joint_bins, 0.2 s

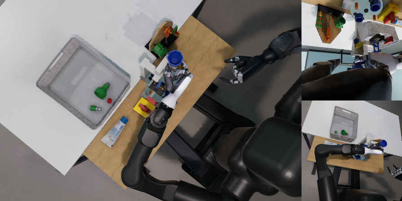R joints -62 -105 50 -49 -57 -13 -22, 270 -199 336, 73 25 -63, -32 95 0, 56, tips -31 88 162, -35 160 176, -32 94 110, -52 98 108, -68 101 103. L joints -74 30 -66 -10 111 -1 12, 436 -116 314, 86 -50 7, -51 -86 0, 26, tips -6 111 159, -5 161 167, 9 105 109, 27 109 111, 48 115 108. Camera 356 140 1351, 6 -8 -99, -81 -59 0

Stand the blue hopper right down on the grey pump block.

128 128 128 128 128 128 128 255 128 128 128 128 128 128 128 128 128 128 128 128 128 128 128 130 127 127 128 131 130 128 0 128 128 128 128 128 128 128 128 128 128 128 128 128 128 128
